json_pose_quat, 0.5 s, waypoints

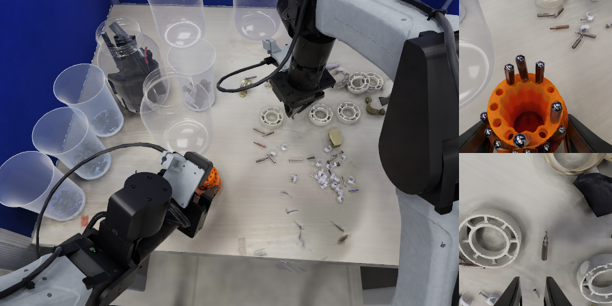R 410 -96 44, -4 3 -100, 47 -88 -5, 18. L 244 77 42, 71 -40 -57, -49 -87 0, 53. Camera 51 4 564, 44 4 -90, 5 -100 -2
{"right": {"position": [0.410, -0.096, 0.044], "rotation": [0.020, -0.970, -0.241, 0.018], "gripper": 0.018}, "left": {"position": [0.244, 0.077, 0.042], "rotation": [0.117, 0.857, -0.227, 0.448], "gripper": 0.053}}

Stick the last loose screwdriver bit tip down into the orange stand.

{"right": {"position": [0.425, -0.097, 0.046], "rotation": [-0.002, -0.974, -0.226, 0.012]}, "left": {"gripper": 0.042}}
